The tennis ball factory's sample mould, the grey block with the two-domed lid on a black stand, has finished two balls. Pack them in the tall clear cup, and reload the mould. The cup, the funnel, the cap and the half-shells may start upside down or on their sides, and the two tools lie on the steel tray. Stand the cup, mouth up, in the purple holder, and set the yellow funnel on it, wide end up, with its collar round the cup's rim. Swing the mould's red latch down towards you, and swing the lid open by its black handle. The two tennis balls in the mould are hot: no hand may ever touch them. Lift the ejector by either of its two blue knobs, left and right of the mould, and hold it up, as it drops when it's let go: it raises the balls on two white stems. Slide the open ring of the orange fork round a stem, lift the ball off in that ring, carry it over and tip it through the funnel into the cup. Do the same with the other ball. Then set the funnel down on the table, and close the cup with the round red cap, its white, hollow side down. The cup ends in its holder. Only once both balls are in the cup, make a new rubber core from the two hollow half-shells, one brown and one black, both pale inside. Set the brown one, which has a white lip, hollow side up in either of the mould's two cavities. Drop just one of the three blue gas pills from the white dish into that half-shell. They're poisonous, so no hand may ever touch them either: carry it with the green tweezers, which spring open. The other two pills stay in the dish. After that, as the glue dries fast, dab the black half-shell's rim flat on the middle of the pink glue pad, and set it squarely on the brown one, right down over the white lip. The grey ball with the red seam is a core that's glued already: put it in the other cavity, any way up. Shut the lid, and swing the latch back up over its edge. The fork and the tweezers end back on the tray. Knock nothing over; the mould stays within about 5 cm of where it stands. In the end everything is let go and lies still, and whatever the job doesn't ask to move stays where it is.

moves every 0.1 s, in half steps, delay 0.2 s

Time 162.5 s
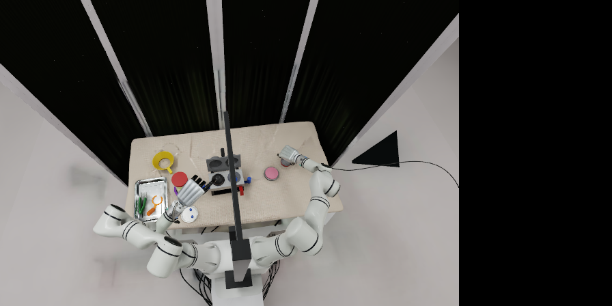C560 R578824426500600500423500564060e591729346 L475746355578543545543410510079e390723314

R499486498
R497472500
R471450496501502504490
R444436491499504506490
R402434474498504510490
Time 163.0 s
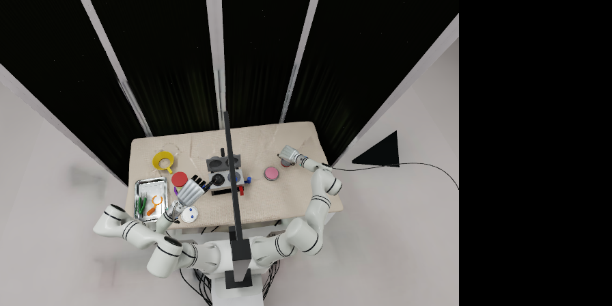C560 R577820424501600500423501564060e592723346 L475746355578543545543410510079e390723314

R378436460496504508490
R365438445493502511490
R367436438492500509490
R371440432492498506490
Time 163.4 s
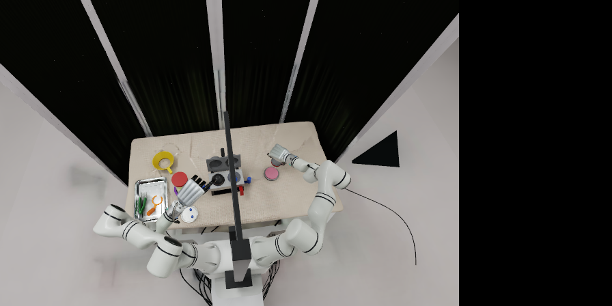C560 R555808416498600498423500564060e591706347 L475746355578543545543410510079e390723314

R369442431494496505490
R387456443
R403464453502500499490
R434478469
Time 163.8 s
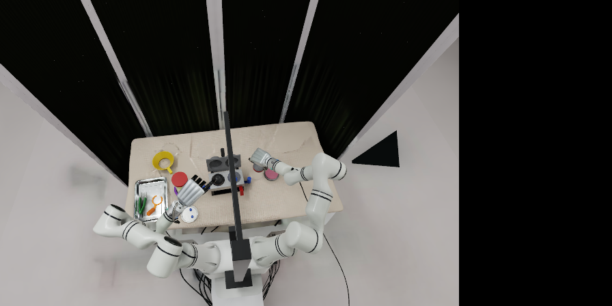C560 R529797402496600494422501562060e581694348 L475746355578543545543410510079e390723314

R456486481
R486494496
R496496501
hold
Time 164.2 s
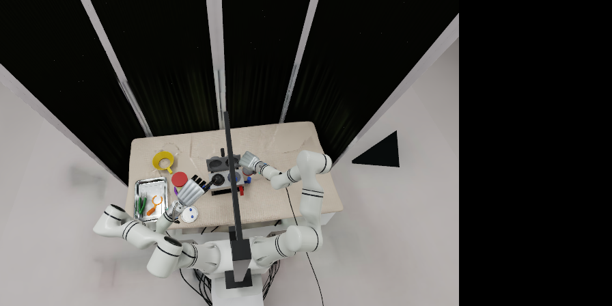C560 R519794397497600494421501562060e570689350 L475746355578543545543410510079e390723314

R501498504
R501498504
hold
hold
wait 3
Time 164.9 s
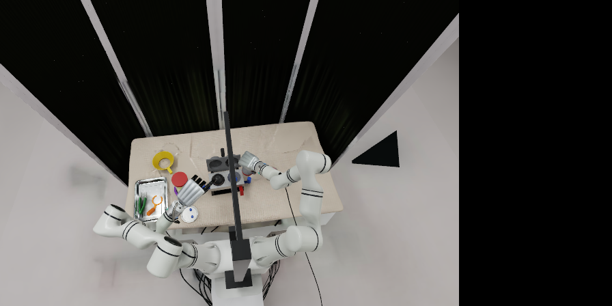C560 R519794398497600495422501562060e567688350 L475746355578543545543410510079e390723314

hold
R471496493502500499490
R442492483506500498490
R425490474506500498490
R456496484
R463512489502502499490
R457524488503504497490
